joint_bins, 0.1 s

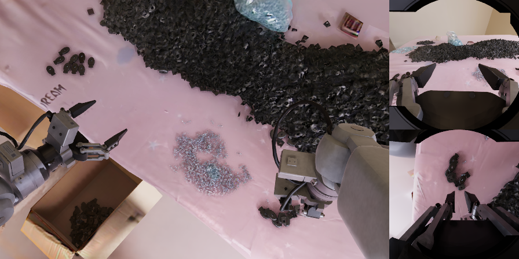R joints 48 66 -121 82 41 -7 -45, 512 -216 57, 0 0 -100, 92 39 0, 24. L joints 100 -73 -31 -129 -13 11 -1, 420 216 152, 96 -15 -25, -15 -99 1, 98. Camera 189 -161 953, 35 24 -91, 57 -82 0

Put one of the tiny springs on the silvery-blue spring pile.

127 128 130 129 136 118 129 41 128 128 128 128 128 128 128 255
